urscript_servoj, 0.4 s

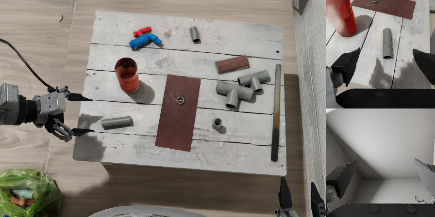R joints -130 65 39 121 113 -19 -56, 238 -245 522, 92 27 28, 19 33 -93, 85. L joints 128 29 -44 -99 -64 -26 25, 377 207 332, 20 -75 -63, -97 -26 0, 79. Camera 129 -3 1239, 30 3 -95, 11 -99 0
servoj([-2.2698, 1.1345, 0.6736, 2.1107, 1.9725, -0.3346, -0.9773]) # right
rq_move(21) # right
servoj([2.2353, 0.4984, -0.7667, -1.7256, -1.1153, -0.4598, 0.4360]) # left
rq_move(36) # left

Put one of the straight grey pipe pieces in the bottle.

rq_move(20) # right
servoj([2.2887, 0.4831, -0.7887, -1.7138, -1.0822, -0.4992, 0.4160]) # left
rq_move(32) # left
